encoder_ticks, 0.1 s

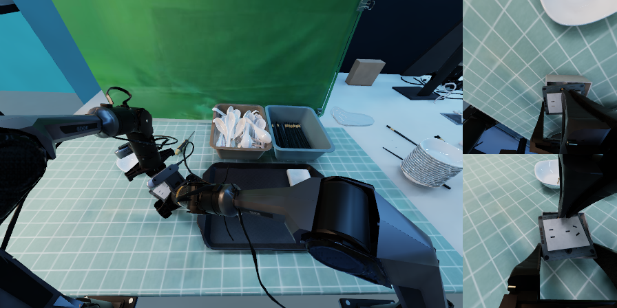R joints 63 132 -93 -40 15 47, 294 209 30, 44 53 -73, 78 -63 1, 88. L joints -7 105 -71 -1 62 -55, 330 262 64, -7 1 -100, 76 -65 -6, 5. Camera 16 32 521, 68 -1 -73, 1 -100 2
2769,3548,995,1589,2220,2585,88,1973,3247,1244,2037,2758,1419,5

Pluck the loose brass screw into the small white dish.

2769,3548,995,1589,2220,2585,85,1973,3220,1219,2035,2777,1419,1
